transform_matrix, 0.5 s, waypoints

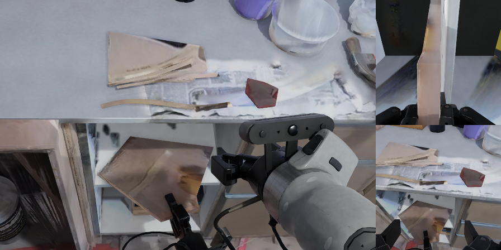R 96 -205 79, 74 8 -67, 11 -99 0, 88. L 199 -125 -384, 94 34 -2, -2 -1 -100, 23. Camera -250 -2 696, 53 -15 -83, -8 -99 13
right matrix: 0.664 0.113 0.739 0.096 0.076 -0.994 0.084 -0.205 0.744 0.000 -0.668 0.079; gripper: 0.088
left matrix: 0.341 -0.020 0.940 0.199 -0.940 -0.011 0.341 -0.125 0.004 -1.000 -0.023 -0.384; gripper: 0.023

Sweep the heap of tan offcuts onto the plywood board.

right matrix: 0.666 0.127 0.735 0.096 0.084 -0.992 0.095 -0.204 0.741 -0.001 -0.671 0.079
left matrix: 0.236 -0.003 0.972 0.096 -0.972 -0.001 0.236 -0.108 0.000 -1.000 -0.003 -0.323; gripper: 0.000
